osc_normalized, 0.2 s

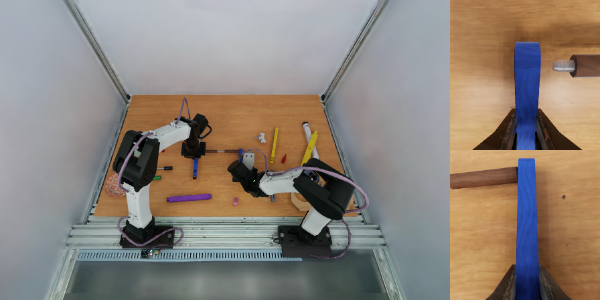R 285 -72 25, 70 10 -70, 0 -99 -14, 14. L 336 138 36, 1 0 -100, -1 -100 0, 14. Camera -107 4 858, 51 0 -86, 0 -100 0

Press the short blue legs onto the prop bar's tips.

[0.000, 0.000, 0.000, 0.000, 0.000, 0.000, 1.00, 0.011, -0.030, 0.005, 0.000, 0.000, 0.000, 1.00]
